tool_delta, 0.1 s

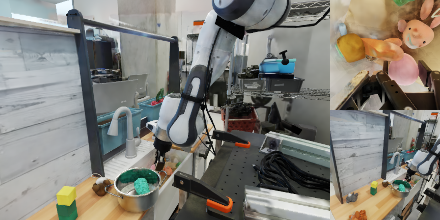R -36 449 715, -22 96 17, 4 18 -98, 47. Camera 382, 0 25 97, 100 0 0

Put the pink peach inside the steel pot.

R499500501500500502459
